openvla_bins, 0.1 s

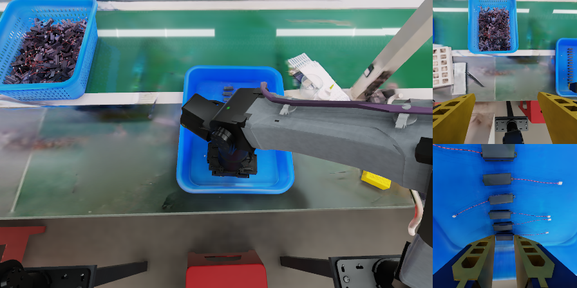R 32 63 552, 0 41 91, 100 6 -3, 25. L -401 -88 288, -1 -9 100, 100 -4 1, 93. Camera 547, 1 -41 -91

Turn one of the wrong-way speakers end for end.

128 128 128 127 128 130 52 128 128 128 128 128 128 255
